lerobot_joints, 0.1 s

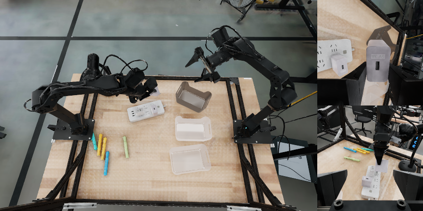R joints -54 94 90 -57 -68 115, 187 -122 322, -39 86 -34, 89 45 11, 79. L joints 21 86 67 -25 -3 -87, 151 59 201, 30 -66 -69, 18 -68 71, 28. Camera -262 26 923, 43 0 -90, 2 -100 1
{"right_j1.pos": -54.0, "right_j2.pos": 93.7, "right_j3.pos": 90.3, "right_j4.pos": -57.4, "right_j5.pos": -67.8, "right_j6.pos": 114.8, "right_grip.pos": 99, "left_j1.pos": 21.2, "left_j2.pos": 86.0, "left_j3.pos": 67.2, "left_j4.pos": -24.8, "left_j5.pos": -2.7, "left_j6.pos": -86.9, "left_grip.pos": 35}

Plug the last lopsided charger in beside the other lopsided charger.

{"right_j1.pos": -55.6, "right_j2.pos": 93.0, "right_j3.pos": 90.5, "right_j4.pos": -61.9, "right_j5.pos": -68.4, "right_j6.pos": 111.2, "right_grip.pos": 100, "left_j1.pos": 21.6, "left_j2.pos": 91.3, "left_j3.pos": 75.2, "left_j4.pos": -35.7, "left_j5.pos": -1.9, "left_j6.pos": -86.6, "left_grip.pos": 0}
